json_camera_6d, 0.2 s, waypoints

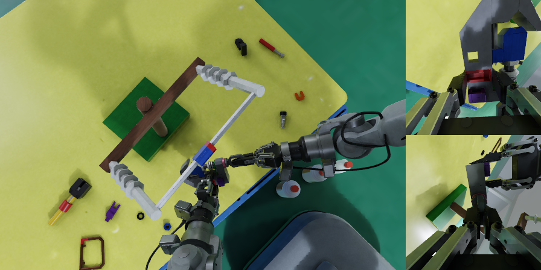R 88 72 816, -94 19 28, -19 39 -90, 8. L 31 121 855, 21 -53 82, -29 -84 -46, 34. Camera 957, 0 -19 -98
{"right": {"position": [0.088, 0.072, 0.816], "rotation": [0.285, 0.900, 0.329, -0.192, 0.390, -0.901], "gripper": 0.008}, "left": {"position": [0.031, 0.121, 0.855], "rotation": [-0.933, 0.140, 0.333, -0.291, -0.838, -0.461], "gripper": 0.034}}

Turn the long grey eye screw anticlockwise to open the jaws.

{"right": {"position": [0.088, 0.070, 0.815], "rotation": [0.343, 0.643, 0.684, -0.058, 0.742, -0.668], "gripper": 0.000}, "left": {"position": [0.032, 0.121, 0.855], "rotation": [-0.933, 0.139, 0.333, -0.289, -0.839, -0.460], "gripper": 0.000}}
